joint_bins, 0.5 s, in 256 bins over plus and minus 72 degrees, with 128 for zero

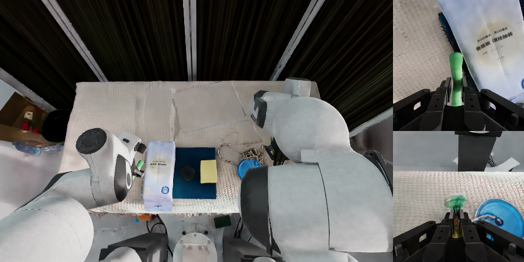R joints 36 33 -42 -120 14 104 113, 398 -302 76, -64 -3 -77, -7 100 2, 6. L joints 30 -16 -37 -168 -24 152 -6, 326 241 103, -1 -3 -100, -38 -92 3, 16. Camera 185 6 879, 38 2 -93, 6 -100 1

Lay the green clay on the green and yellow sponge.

133 119 126 121 121 138 123 0 123 128 117 133 124 126 106 0
